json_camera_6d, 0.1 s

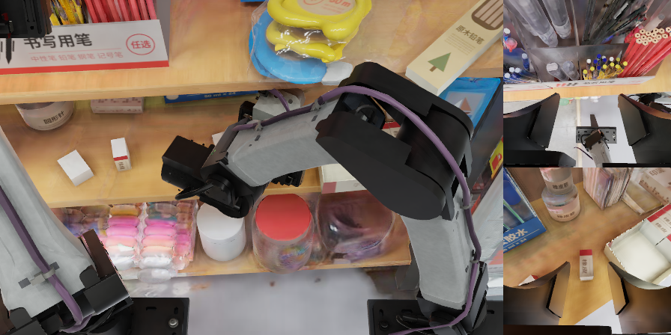R 53 -44 950, 44 -58 68, 89 38 -25, 55. L -247 -159 607, 3 -45 89, 100 0 -3, 87. Camera 853, -3 -51 -86
{"right": {"position": [0.053, -0.044, 0.950], "rotation": [0.114, -0.718, -0.687, 0.890, 0.382, -0.251], "gripper": 0.055}, "left": {"position": [-0.247, -0.159, 0.607], "rotation": [-0.016, -0.892, -0.452, 0.999, -0.001, -0.033], "gripper": 0.087}}

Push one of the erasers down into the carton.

{"right": {"position": [0.058, -0.046, 0.971], "rotation": [0.108, -0.732, -0.673, 0.894, 0.367, -0.257], "gripper": 0.043}, "left": {"position": [-0.247, -0.159, 0.607], "rotation": [-0.016, -0.892, -0.452, 0.999, -0.001, -0.033], "gripper": 0.087}}
